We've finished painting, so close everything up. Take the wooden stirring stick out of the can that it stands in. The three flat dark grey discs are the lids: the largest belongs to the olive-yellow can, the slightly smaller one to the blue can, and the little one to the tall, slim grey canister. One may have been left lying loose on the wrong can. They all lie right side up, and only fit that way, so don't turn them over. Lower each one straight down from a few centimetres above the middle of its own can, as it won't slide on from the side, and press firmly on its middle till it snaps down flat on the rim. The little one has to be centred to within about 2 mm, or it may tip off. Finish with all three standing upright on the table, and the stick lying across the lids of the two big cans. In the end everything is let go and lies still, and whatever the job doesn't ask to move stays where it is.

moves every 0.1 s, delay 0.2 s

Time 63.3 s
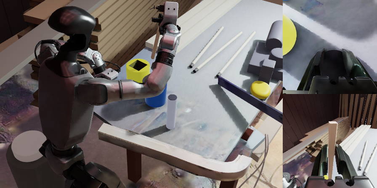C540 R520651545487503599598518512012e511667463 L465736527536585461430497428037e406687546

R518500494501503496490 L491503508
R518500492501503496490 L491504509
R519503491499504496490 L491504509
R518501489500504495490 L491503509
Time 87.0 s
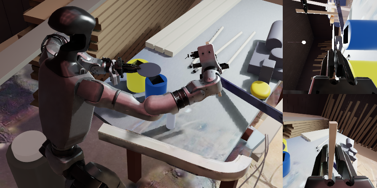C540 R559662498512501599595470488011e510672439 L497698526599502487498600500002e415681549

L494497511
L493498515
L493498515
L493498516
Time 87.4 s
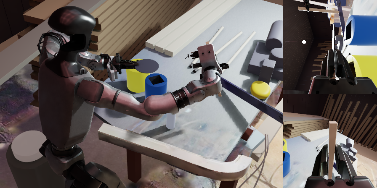C540 R559662498512501599595470488011e510672439 L495697530599502486498600500002e411678549

L493498516
L493498516
L494499514
L494499513
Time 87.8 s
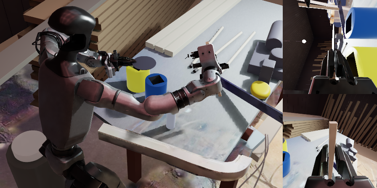C540 R559662498512501599595470488011e510672439 L493697534599502486498600500002e408676549

L495499512
L495499513
L496499512
L496499511
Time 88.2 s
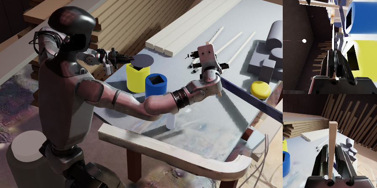C540 R559662498512501599595470488011e510672439 L491697538599502485498600500002e406674548

L496499510
L496499510
L496499510
L497500509
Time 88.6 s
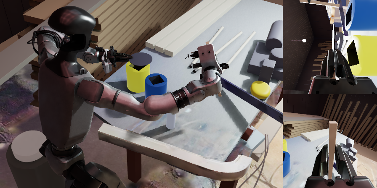C540 R559662498512501599595470488011e510672439 L489697540599502485498600500002e405674548

L497500509
L497500508
L497500509
L497500509
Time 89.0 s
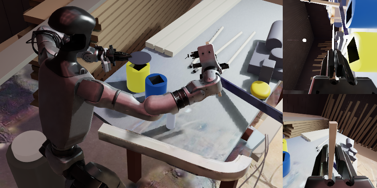C540 R559662498512501599595470488011e510672439 L488697542599502485498600500002e404673548

L497500509
L497500508
L497500508
L496500509
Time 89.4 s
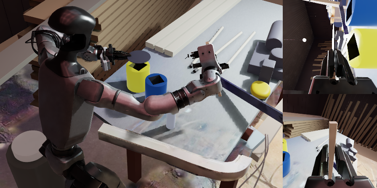C540 R559662498512501599595470488011e510672439 L487697544599502485498600499002e403673547

L496500509
L497500507
L499500505
L499501504e497504499
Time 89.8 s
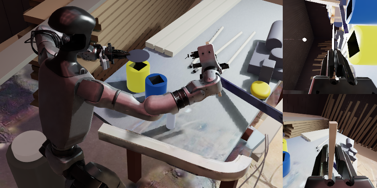C540 R559662498512501599595470488011e510672439 L486696546599502485498600499002e403673547

L499501504e497504499
L500498503
L502495503
L501498502
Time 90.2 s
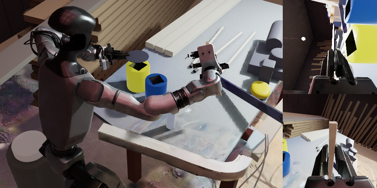C540 R559662498512501599595470488011e510672439 L486697546599502486498600498002e402673547

L500499502
L500499502
L500499502
L500499502
L500499502
L500499502
L500499502
L500500502
hold
L500500502
L500504502
L500508502
L500511502
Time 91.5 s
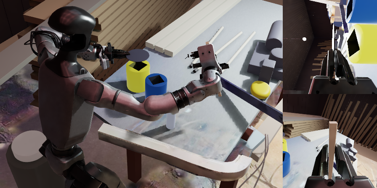C540 R559662498512501599595470488011e510672439 L486696546599502486498600499002e402674547

L500512502
L500512502
L500510502
L499510502
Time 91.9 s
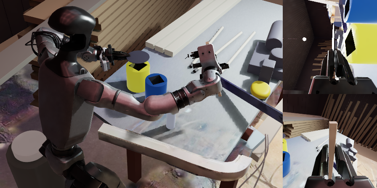C540 R559662498512501599595470488011e510672439 L487699547599501486499600499002e403675547

L499509501
L499510501
L499509501
L499509501
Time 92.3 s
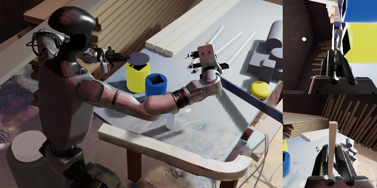C540 R559662498512501599595470488011e510672439 L487702547599501486499600499002e404676548

L499508500
L499508500
L499508500
L499509501
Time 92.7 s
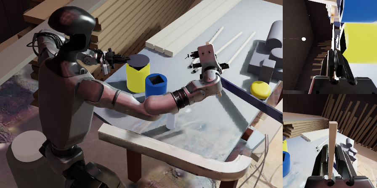C540 R559662498512501599595470488011e510672439 L487703547599501486499600499002e404677548

L500509501
L499509501
L499509500
L499507500
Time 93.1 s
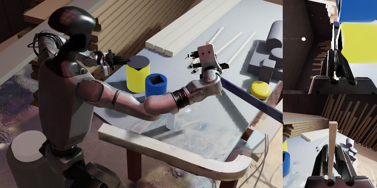C540 R559662498512501599595470488011e510672439 L487705547599501486499600499002e405678548

L499505500
L499504501
L499504500
L499504500
